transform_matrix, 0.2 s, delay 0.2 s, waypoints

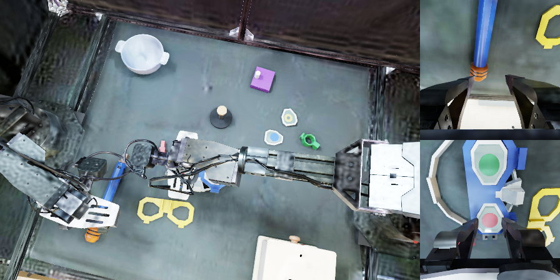R -10 73 49, -2 15 -99, -100 -7 1, 33. L -179 242 68, -24 -2 -97, 8 -100 0, 43. Camera -101 -10 727, 26 5 -96, 21 -98 1
right matrix: 0.063 -0.998 -0.019 -0.010 -0.987 -0.065 0.147 0.073 -0.148 0.009 -0.989 0.049; gripper: 0.033
left matrix: 0.967 0.082 -0.241 -0.179 0.079 -0.997 -0.023 0.242 -0.242 0.003 -0.970 0.068; gripper: 0.043

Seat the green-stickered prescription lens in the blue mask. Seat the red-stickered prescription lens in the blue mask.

right matrix: 0.070 -0.997 -0.020 -0.010 -0.987 -0.072 0.143 0.072 -0.144 0.010 -0.989 0.049; gripper: 0.038
left matrix: 0.968 0.085 -0.238 -0.179 0.083 -0.996 -0.017 0.243 -0.238 -0.003 -0.971 0.068; gripper: 0.042
